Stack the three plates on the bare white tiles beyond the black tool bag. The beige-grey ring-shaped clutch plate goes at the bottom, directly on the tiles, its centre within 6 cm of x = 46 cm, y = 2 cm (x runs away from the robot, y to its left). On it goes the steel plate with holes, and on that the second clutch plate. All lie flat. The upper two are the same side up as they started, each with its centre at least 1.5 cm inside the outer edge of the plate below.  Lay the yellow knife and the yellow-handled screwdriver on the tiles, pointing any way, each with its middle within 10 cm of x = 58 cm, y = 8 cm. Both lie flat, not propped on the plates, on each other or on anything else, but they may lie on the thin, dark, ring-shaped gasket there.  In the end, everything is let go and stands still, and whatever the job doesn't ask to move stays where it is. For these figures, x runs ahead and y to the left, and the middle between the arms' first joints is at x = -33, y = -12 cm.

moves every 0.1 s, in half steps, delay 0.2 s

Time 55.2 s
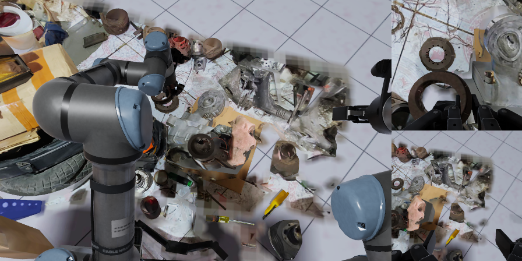C564 R589657336506590544600497493087 L476777423507600500594494466020

L501696599499458511490
L501668575500464509490
L501628551499474506490
L499584530500482504490
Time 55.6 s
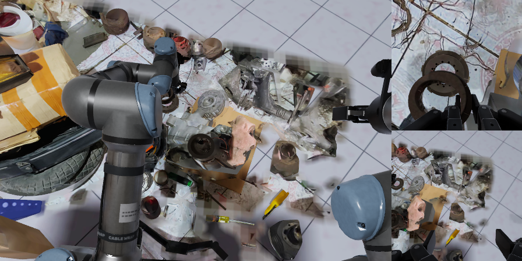C564 R589657336506590544600497493087 L476801437502600500599498484020

L499550517499490502490
L498526508
L500514504
L499508502
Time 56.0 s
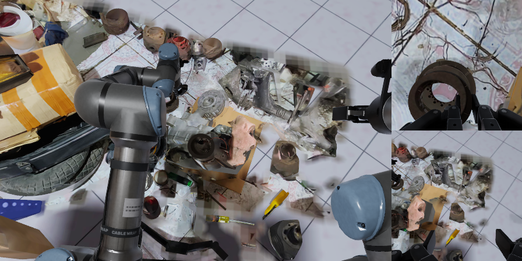C564 R589657336506590544600497493087 L476811441500600500600500491020

L500504500
hold
hold
hold
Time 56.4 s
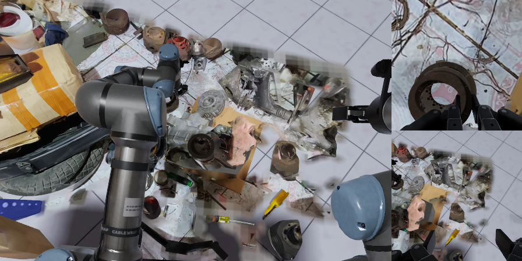C564 R589657336506590544600497493087 L476812441500600500600500492020

hold
L500510500
L500520500
L500520500
L499522502
L499522502
L499522502
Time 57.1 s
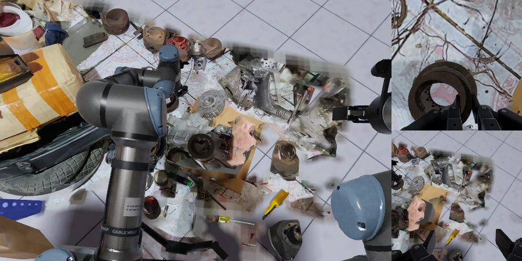C564 R589657336506590544600497493087 L476814441500600499600500492020

L501522503
L501516503
L502510501
L502506501502500501529
